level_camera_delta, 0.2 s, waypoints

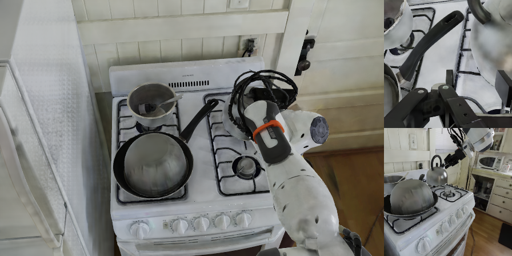R 167 1028 848, -42 65 63, 91 33 27, 48. Camera 1220, 0 78 62, 100 0 0

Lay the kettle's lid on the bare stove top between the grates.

R547463560523502474501
